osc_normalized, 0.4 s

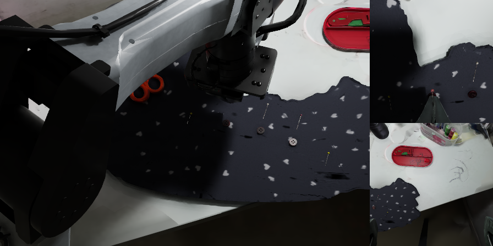R 279 -271 312, 47 1 -88, 3 -100 0, 98. L 307 10 57, -1 0 -100, -29 -96 0, 0. Camera -1 3 708, 38 10 -92, 3 -100 -9

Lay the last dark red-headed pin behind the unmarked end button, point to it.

[0.000, 0.000, 0.000, 0.000, 0.000, 0.000, -1.00, -0.002, -0.001, -0.064, -0.006, 0.003, -0.003, 1.00]
